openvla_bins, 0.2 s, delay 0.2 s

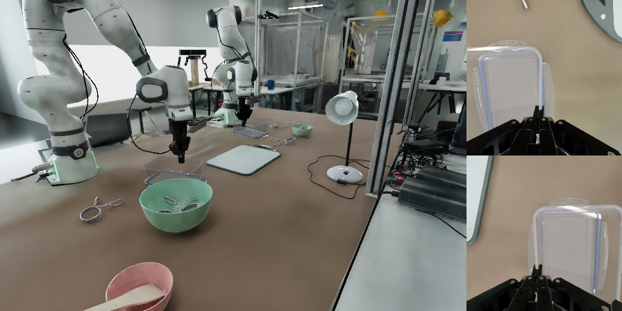R -204 18 1069, 1 94 35, -31 33 -89, 2. L 62 -183 1587, 1 94 35, -70 26 -67, 2. Camera 465, -1 -93 -36

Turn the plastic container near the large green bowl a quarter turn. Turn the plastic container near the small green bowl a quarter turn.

123 128 129 128 107 120 1 127 127 128 129 152 137 0
